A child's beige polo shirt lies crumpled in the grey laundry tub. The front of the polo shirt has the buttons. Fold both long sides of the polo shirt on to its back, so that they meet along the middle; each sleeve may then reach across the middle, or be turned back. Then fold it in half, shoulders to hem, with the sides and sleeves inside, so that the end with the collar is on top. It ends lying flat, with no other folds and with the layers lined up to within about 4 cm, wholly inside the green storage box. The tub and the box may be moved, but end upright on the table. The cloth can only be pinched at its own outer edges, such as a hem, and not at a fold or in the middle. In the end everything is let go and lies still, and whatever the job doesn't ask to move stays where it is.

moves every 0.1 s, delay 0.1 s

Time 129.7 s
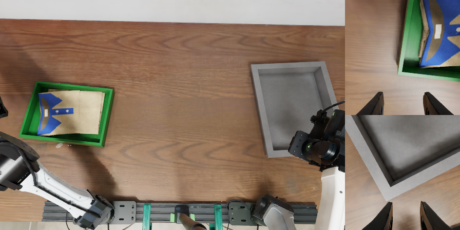C571 R600683287515594530591499459026 L374684310501599511600498505038

done
